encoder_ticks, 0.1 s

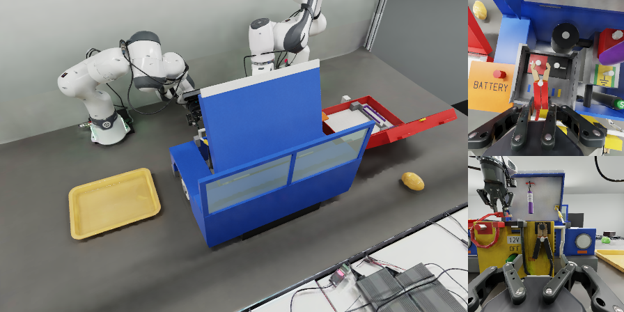R joints 33 62 55 -136 -119 46 160, 254 -104 122, 100 1 2, 1 -100 0, 84. L joints -1 11 -49 -116 23 125 -73, 422 100 256, 20 6 -98, 19 -98 -2, 31. Camera 1335 -459 1077, -64 29 -71, 41 91 0
2422,2751,2671,499,690,2567,3870,84,2036,2174,1486,731,2314,3475,1213,31

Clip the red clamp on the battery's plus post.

2403,2770,2681,490,672,2553,3864,85,2054,2201,1486,765,2263,3449,1237,0
